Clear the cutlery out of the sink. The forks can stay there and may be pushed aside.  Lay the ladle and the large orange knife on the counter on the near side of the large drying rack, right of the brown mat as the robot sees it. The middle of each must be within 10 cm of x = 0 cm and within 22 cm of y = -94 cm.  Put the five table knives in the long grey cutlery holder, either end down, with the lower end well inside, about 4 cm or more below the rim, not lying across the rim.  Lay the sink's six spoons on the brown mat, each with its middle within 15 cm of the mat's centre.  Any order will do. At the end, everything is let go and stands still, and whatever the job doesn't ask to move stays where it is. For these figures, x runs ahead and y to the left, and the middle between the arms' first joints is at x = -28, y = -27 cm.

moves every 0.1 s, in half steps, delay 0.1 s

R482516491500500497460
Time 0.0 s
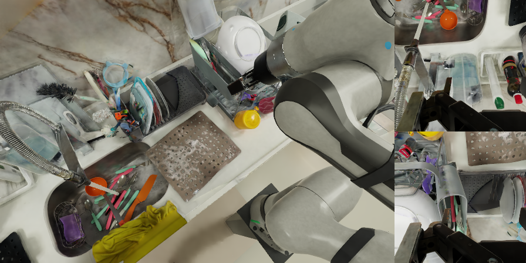C563 R533610342473588540417500444088e606568211 L387609236471588538418497443088e487569124

R463530482498500496460
R426560465494502491460
R394582451493504490475
R369600442491504488490
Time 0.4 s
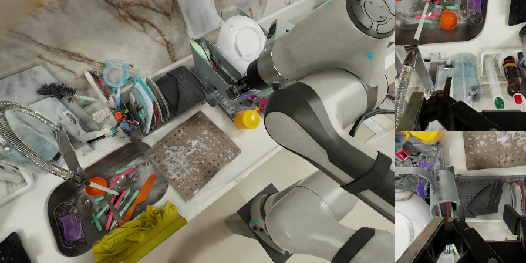C563 R529615339476589539418502443050e605567211 L387609236471588538418497443088e487569124

R357610438490504487500
R355614437488504489500
R354616438486504489500
R354616438484504491500
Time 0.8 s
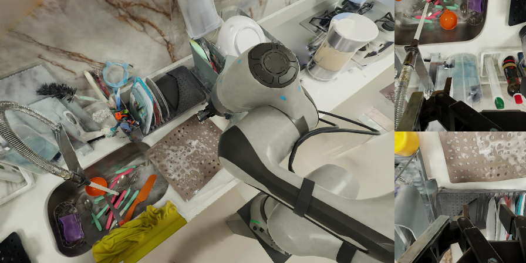C563 R509631329483592536417507444044e600559218 L387609236471588538418497443088e487569124

R354616438484504491500
R349614437480504493500
R345614437479502494500
R343614435477502498500
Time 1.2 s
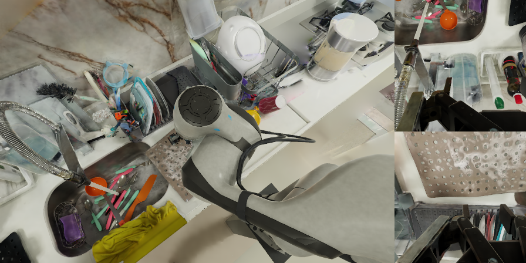C563 R490649319490594531418509444044e586549230 L387609236471588538418497443088e487569124

R343616435476502499500
R345618439473502500500
R349618445472502501500
R348620446469500504500
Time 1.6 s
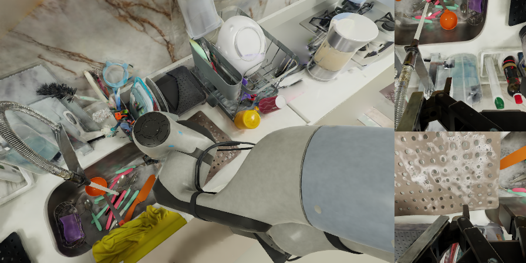C563 R470666307491597520418504442044e566543249 L387609236471588538418497443088e487569124

R347622448466500505500
R346624445461498508500
R344624441460498510500
R350618440459498512500
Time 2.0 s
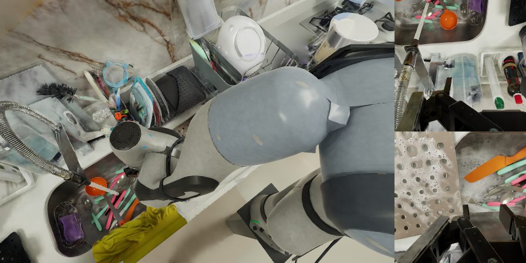C563 R450683298488599504420493441044e547547272 L387609236471588538418497443088e487569124

R358612439460498513500
R369600442462496514500
R377592448465494514500
R384582451464492515500
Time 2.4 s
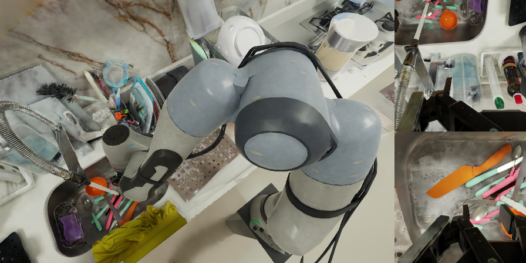C563 R432700289483597484421477443044e531561292 L387609236471588538418497443088e487569124

R386576449462492517500
R391570449464494515500
R396564449464496515500
R408556453469496512500
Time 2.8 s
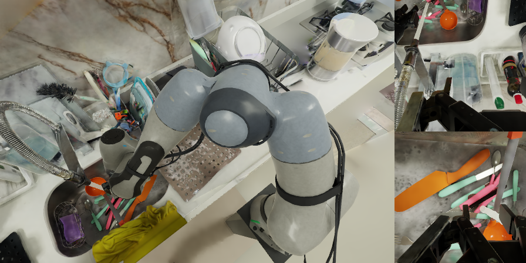C563 R419712281479593468425464444044e521578304 L387609236471588538418497443088e487569124

R418548456476496509500
R433536460484496505500
R443528460489496502500
R458512469493496500500
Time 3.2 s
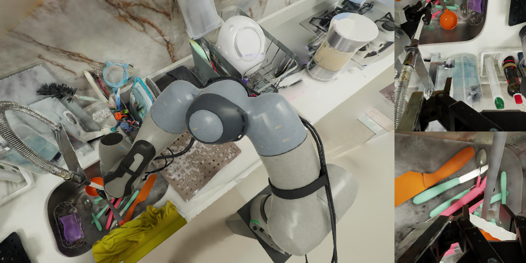C563 R409721276476588459427456448044e515592309 L387609236471588538418497443088e487569124

R473500480
R485496494
R493494500
R497494500
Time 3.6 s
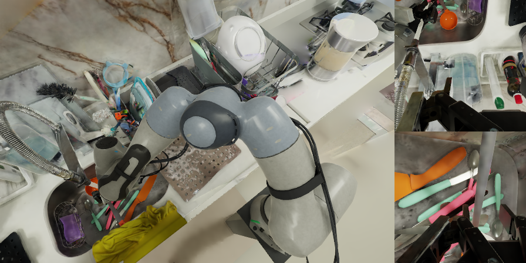C563 R405723273477587457428455447044e512596308 L387609236471588538418497443088e487569124

R497494498
R497496498
R498496496
R498496496
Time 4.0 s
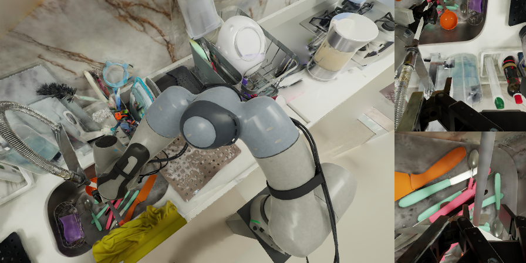C563 R405722273477587457428455448044e512596308 L387609236471588538418497443088e487569124

R500498497
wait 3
R495512494
R489526484
R482542477
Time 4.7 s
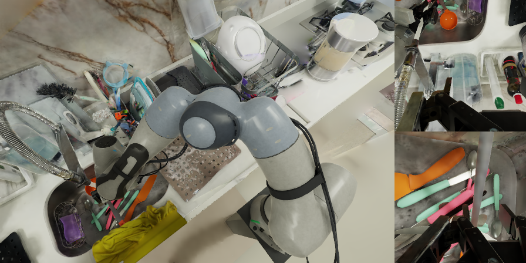C563 R405722273477587456428455447044e511596307 L387609236471588538418497443088e487569124

R478556473
R478556476
R479550482
R480540490
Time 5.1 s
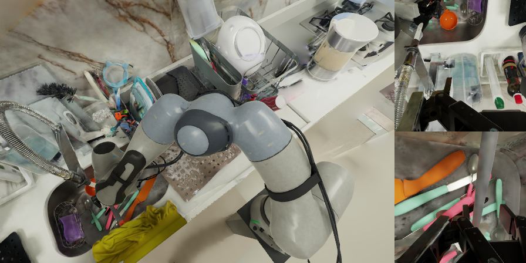C563 R403728268479587456428456446044e508600305 L387609236471588538418497443088e487569124

R482534494
R485530496
R485528496
R487522498
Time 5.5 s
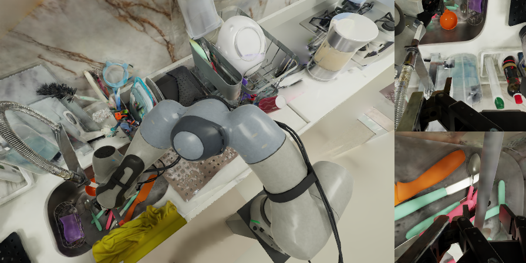C563 R402733266479587455428456447044e506604304 L387609236471588538418497443088e487569124

R488516499
R489512502
R490508503
R492508504
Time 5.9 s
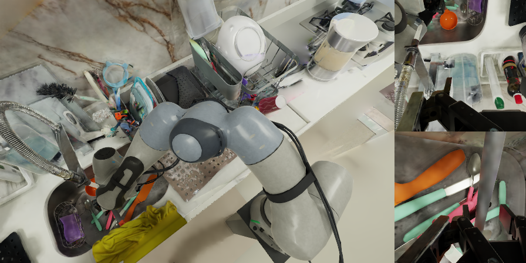C563 R402734266479587455428455447044e505606304 L387609236471588538418497443088e487569124

R492508504
R496508502
R497508500
R497504500
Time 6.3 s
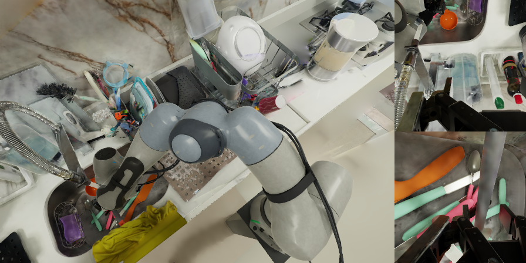C563 R401735266478587456428455447044e505606303 L387609236471588538418497443088e487569124

hold
hold
hold
hold
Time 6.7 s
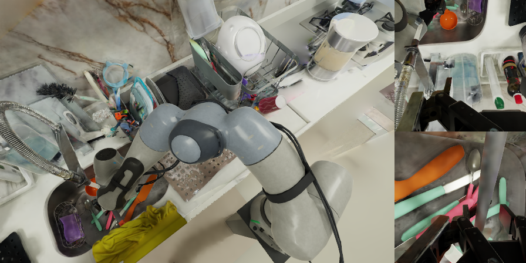C563 R400735266477587456428454448044e505607303 L387609236471588538418497443088e487569124

hold
hold
R503496500501498498460
R503492500501498498460
R503488500501498498460
